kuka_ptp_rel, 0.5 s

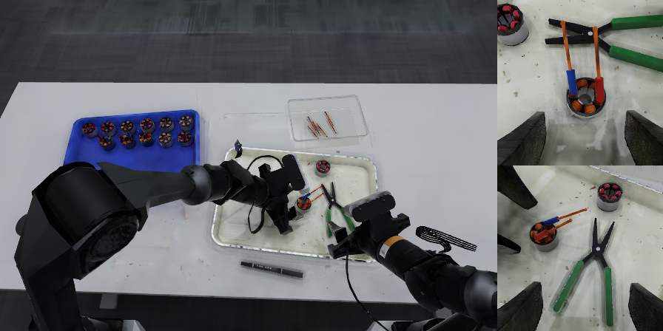R joints 24 73 -3 3 -23 -1, 221 -192 76, 66 28 -70, 40 -92 1, 67. L joints -43 116 -62 -74 19 93, 276 -81 41, 15 -59 -80, -96 -26 2, 60. Camera -7 -8 718, 49 3 -87, 1 -100 -3

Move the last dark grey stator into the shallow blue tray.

R: GRIP(68.1)
L: PTP_REL {A1 0.02, A2 -0.02, A3 0.02, A4 -0.09, A5 0.01, A6 0.11}
L: GRIP(59.8)
